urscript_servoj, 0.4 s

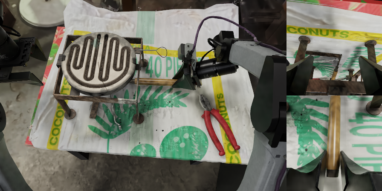R joints -4 130 90 -49 -62 -87, 426 -123 39, 6 88 -47, 100 -9 -3, 25. L joints 17 130 122 -83 3 -77, 423 312 114, -1 -6 -100, 100 6 -1, 87. Camera 73 8 646, 44 -3 -90, -2 -100 2
servoj([-0.0633, 2.2683, 1.5771, -0.8590, -1.0775, -1.5147]) # right
rq_move(183) # right
servoj([0.2964, 2.2770, 2.1290, -1.4450, 0.0530, -1.3354]) # left
rq_move(0) # left

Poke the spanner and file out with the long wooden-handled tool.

servoj([-0.0522, 2.1896, 1.4619, -0.8063, -1.0341, -1.5170]) # right
rq_move(190) # right
